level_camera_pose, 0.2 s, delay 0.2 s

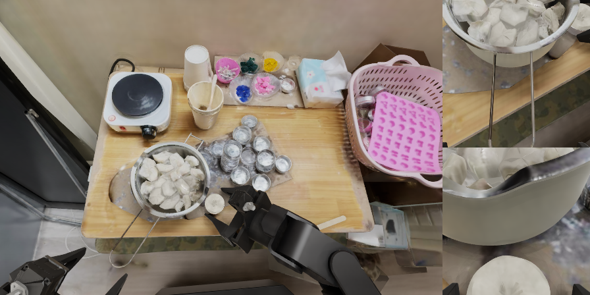R 30 494 87, -74 50 46, 53 0 85, 58. L -134 366 -22, 33 71 63, 88 1 -47, 64. Camera 511, 7 92 39, 100 -7 0
R508623272426550546553500585058 L466591244533571563588501453064

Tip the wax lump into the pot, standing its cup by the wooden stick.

R507624271426550545553500585058 L466591244533571563588500453065
